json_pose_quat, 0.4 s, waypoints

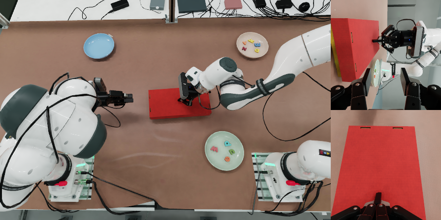R 344 -39 75, -4 47 -88, 100 7 -1, 0. L 325 213 151, 7 -99 -12, 1 -12 99, 49. Camera -12 26 938, 33 2 -94, -1 -100 -2
{"right": {"position": [0.344, -0.039, 0.075], "rotation": [0.183, -0.662, -0.708, -0.164], "gripper": 0.000}, "left": {"position": [0.325, 0.213, 0.151], "rotation": [0.662, 0.748, 0.027, 0.021], "gripper": 0.049}}

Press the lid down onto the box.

{"right": {"position": [0.344, -0.048, 0.089], "rotation": [0.179, -0.662, -0.709, -0.162], "gripper": 0.040}, "left": {"rotation": [0.662, 0.748, 0.028, 0.022], "gripper": 0.050}}
